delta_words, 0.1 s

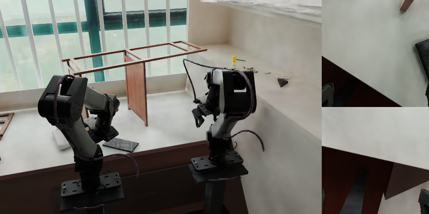R 200 615 986, -11 97 20, 89 0 46, 89. L -262 668 896, -31 91 28, 66 -1 75, 89. Camera 728, 0 48 88, 100 0 0

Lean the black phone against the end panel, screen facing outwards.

R right 0 open 1 L right 27 up 10 away 23 tipaway 5 ccw 11 tipleft 5 open 1
